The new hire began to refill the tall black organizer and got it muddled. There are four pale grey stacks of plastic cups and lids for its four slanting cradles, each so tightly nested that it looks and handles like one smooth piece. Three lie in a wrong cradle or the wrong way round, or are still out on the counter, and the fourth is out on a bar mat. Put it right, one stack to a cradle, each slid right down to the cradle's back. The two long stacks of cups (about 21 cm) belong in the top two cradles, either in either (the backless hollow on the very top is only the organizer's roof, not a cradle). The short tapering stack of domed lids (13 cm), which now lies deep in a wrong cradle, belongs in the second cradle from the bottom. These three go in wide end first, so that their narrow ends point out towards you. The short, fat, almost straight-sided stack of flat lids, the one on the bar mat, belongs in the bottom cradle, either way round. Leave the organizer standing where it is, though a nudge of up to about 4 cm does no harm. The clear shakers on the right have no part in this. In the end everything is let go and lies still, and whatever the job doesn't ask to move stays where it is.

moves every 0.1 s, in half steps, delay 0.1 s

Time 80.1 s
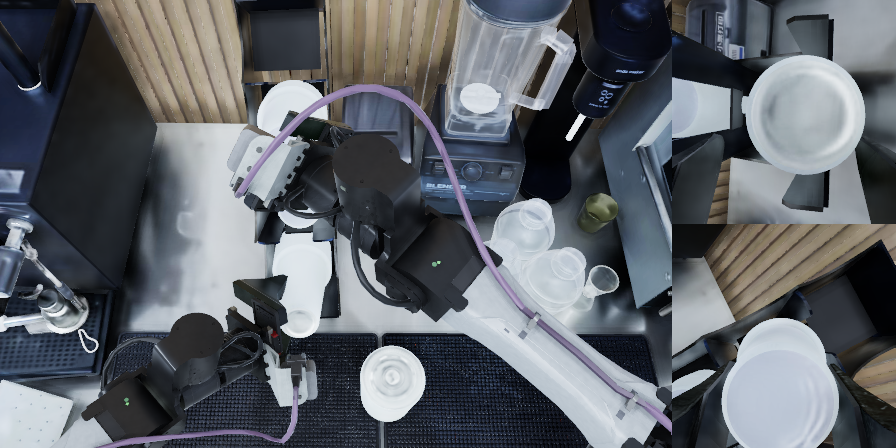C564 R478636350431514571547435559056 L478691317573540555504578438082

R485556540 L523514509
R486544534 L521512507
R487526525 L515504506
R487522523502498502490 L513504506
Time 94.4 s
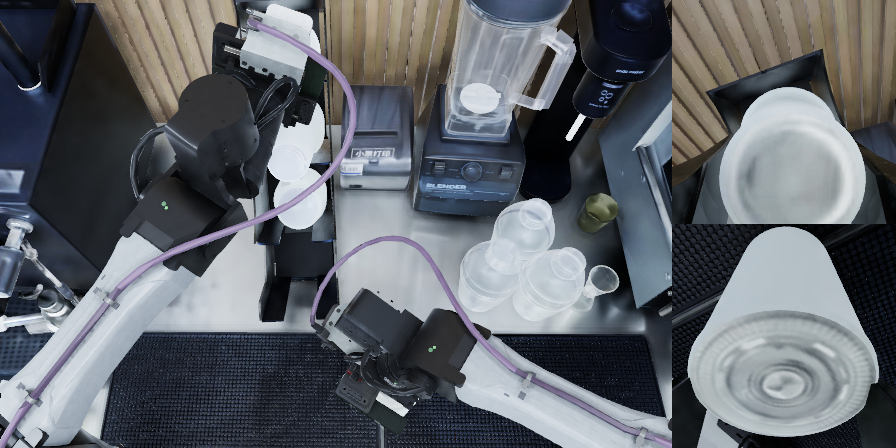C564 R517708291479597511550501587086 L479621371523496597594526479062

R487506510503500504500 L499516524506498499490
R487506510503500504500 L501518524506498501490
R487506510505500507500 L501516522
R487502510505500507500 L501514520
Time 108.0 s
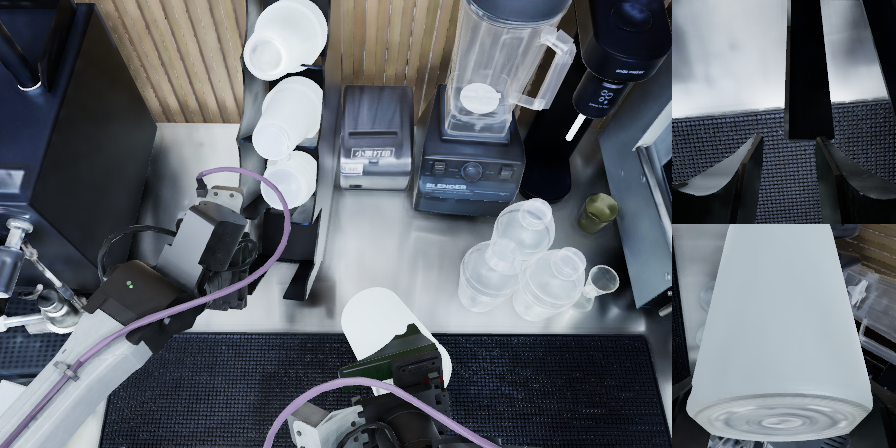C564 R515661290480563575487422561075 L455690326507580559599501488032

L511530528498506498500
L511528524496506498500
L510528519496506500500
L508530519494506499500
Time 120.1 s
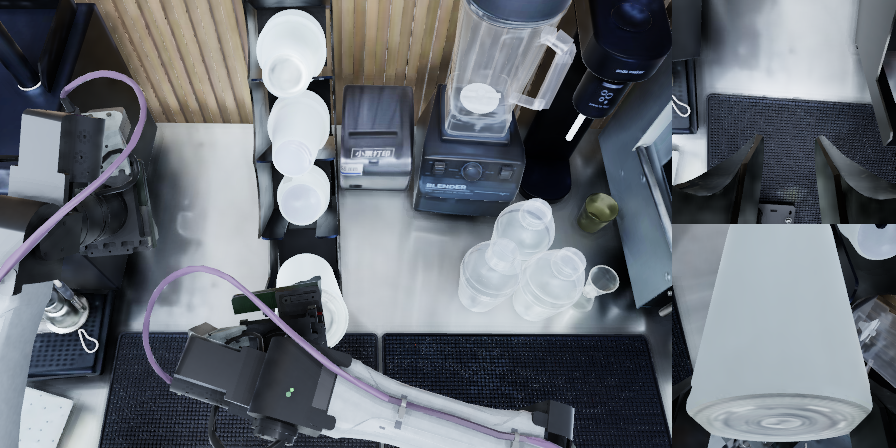C564 R488674310497572570488431571075 L433657330502582558600494505031

R484516514
R487510510
R487512510501502504490
R487516510
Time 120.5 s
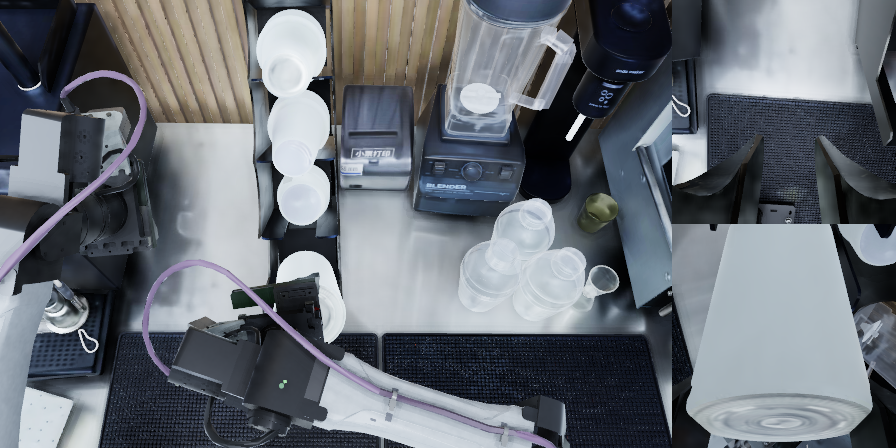C564 R488676312499572570488431571075 L433657330502582558600494505031

R487520510500504500490
R486520512
R488518513
R493512509502504502490
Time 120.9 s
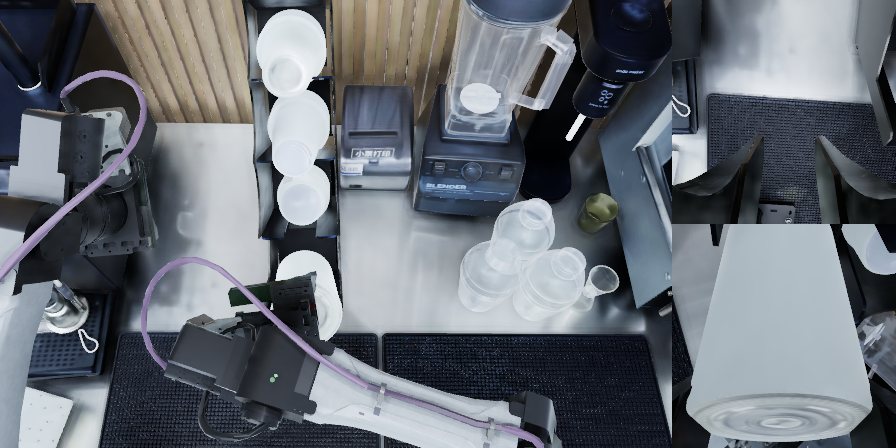C564 R487679313501572569488431572075 L433657330502582558600494505031

R491512509
R489518509
R489518511502504500490
R490518513
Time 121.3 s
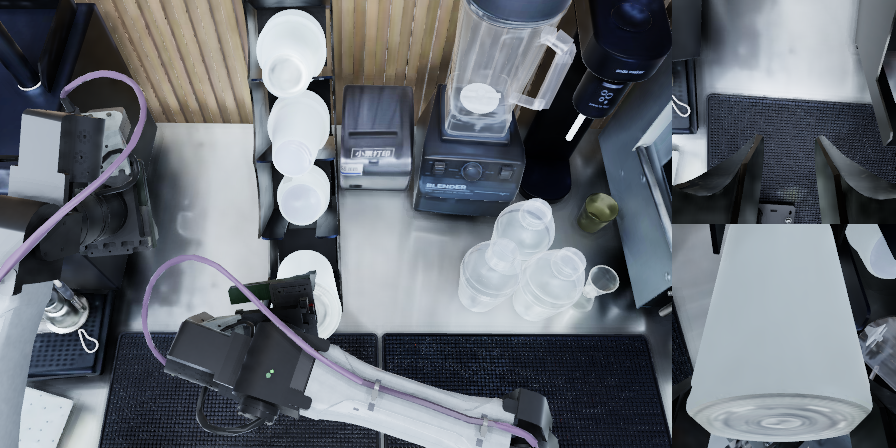C564 R487680314502572569488432572075 L433657330502582558600494505031

R490520515
R493514511502504502490
R491514511
R491518511502504500490
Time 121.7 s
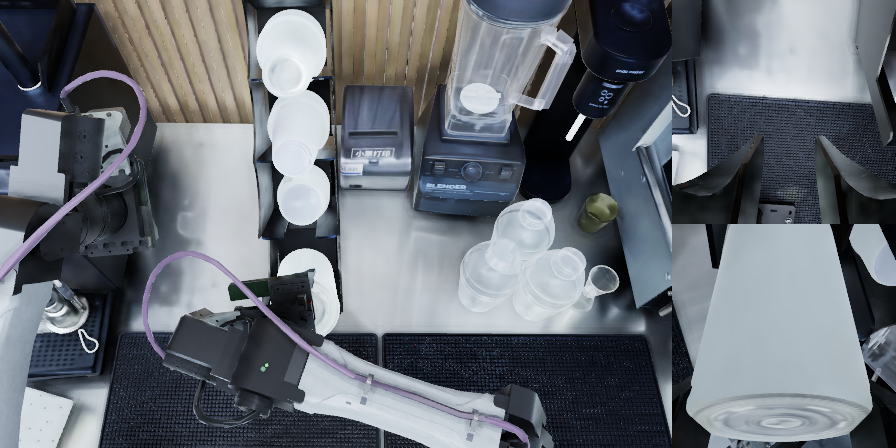C564 R486682316504573569488432572075 L433657330502582558600494505031

R490518513
R488518513502504500490
R490516513
R493512511
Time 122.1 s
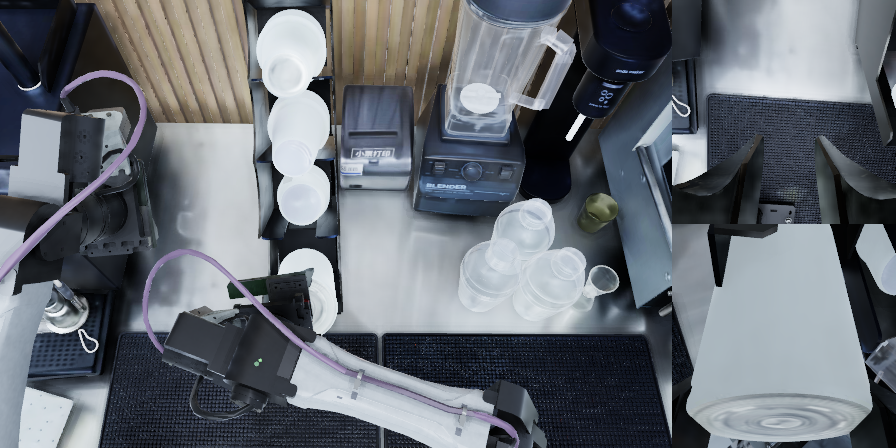C564 R485685317506573568487433573075 L433657330502582558600494505031

R495508507
R495504505502504502490
R493504505
R494504503
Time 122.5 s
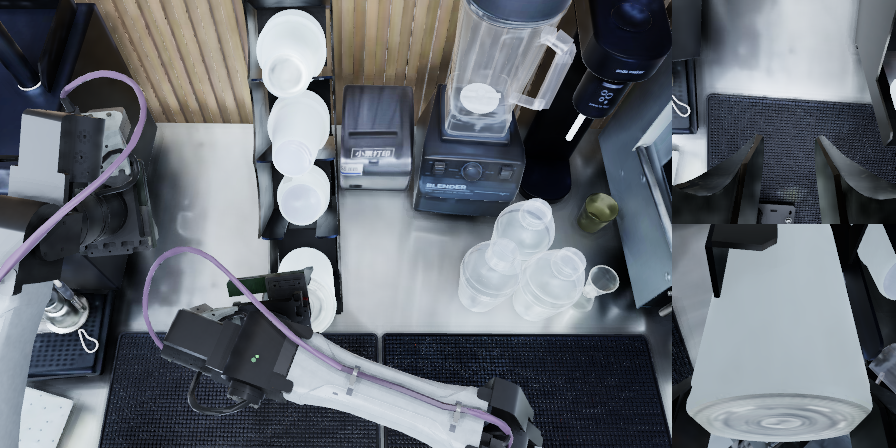C564 R485686318506573568488433573075 L433657330502582558600494505031

R500504502
hold
hold
R502508502
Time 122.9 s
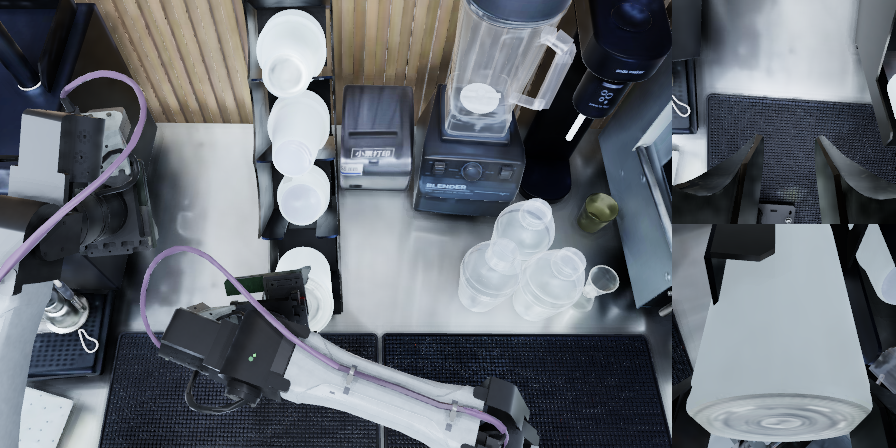C564 R484687318506573568488433573075 L433657330502582558600494505031

R501512506
R503518508
R503522510
R501522510502498502490
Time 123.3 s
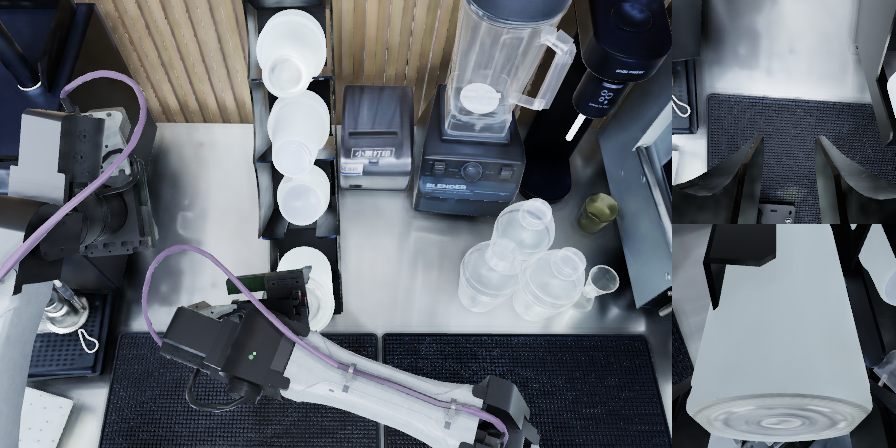C564 R485688319507573568489433573075 L433657330502582558600494505031

R501514506
R501510504
R500502500496494501490
R500502500496494501490
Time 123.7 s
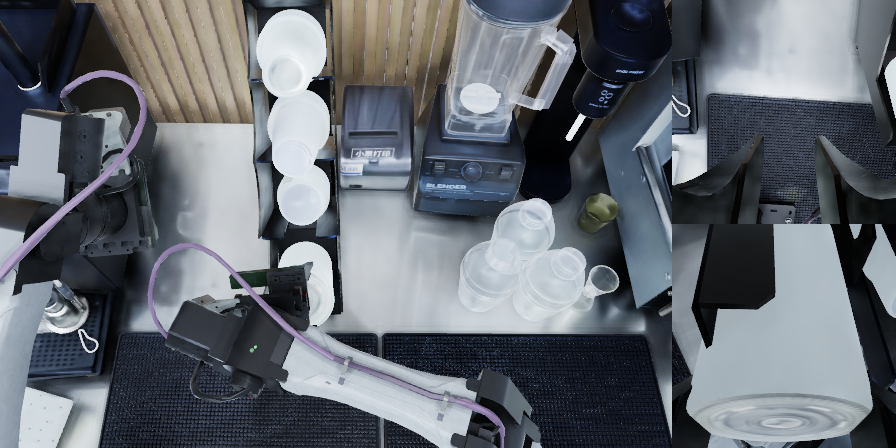C564 R485692322507571570491431572075 L433657330502582558600494505031

R502504500496494501490
R501508504496494501490
R500506502496494501490
R500506502496496501490
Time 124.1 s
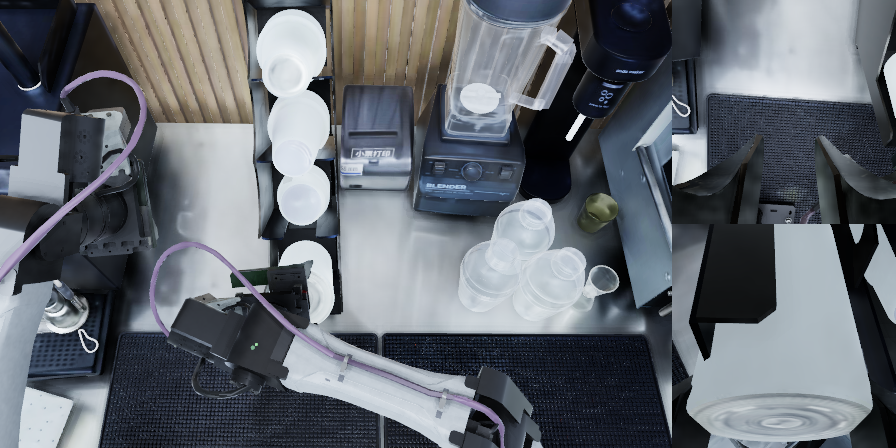C564 R485693323507571570490431572075 L433657330502582558600494505031

R501506504496496501490
R501510508496496501490
R500514512496496501490
R500514514
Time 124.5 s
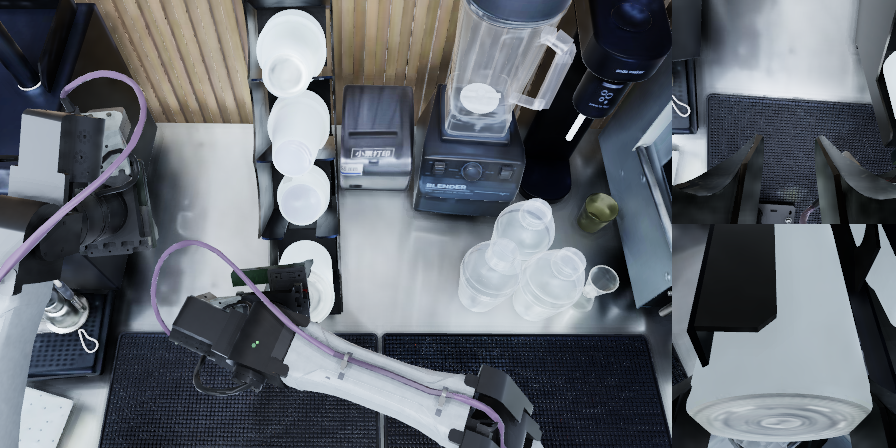C564 R485694324507572569490431572075 L433657330502582558600494505031

R500514514
R500516516
R500500500500500500490
R500500500
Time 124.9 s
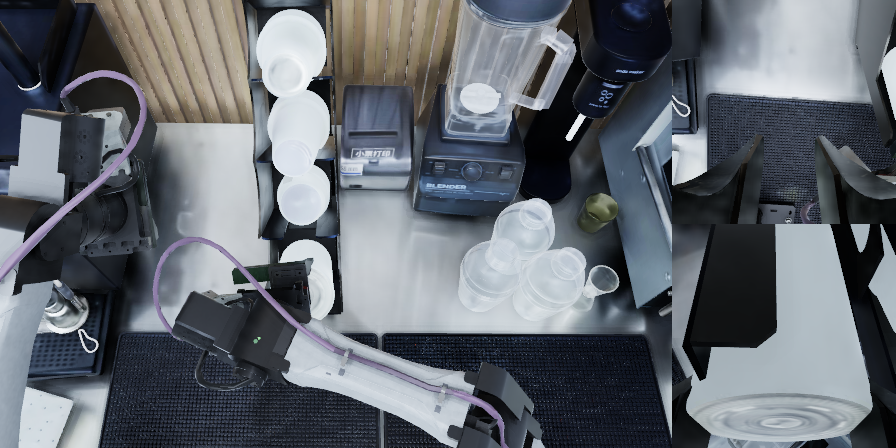C564 R485695325507572569490432573075 L433657330502582558600494505031

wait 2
R500504502502498498490
R499510506506496499490
R499514508508494499490
R499514506508494499490
R500500500500500500490
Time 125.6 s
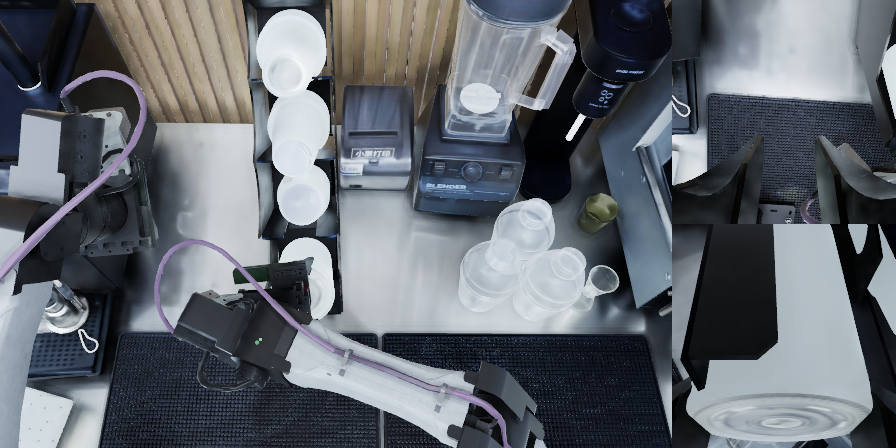C564 R485696326506571571490430571075 L433657330502582558600494505031

R500500500500500500490
hold
hold
hold
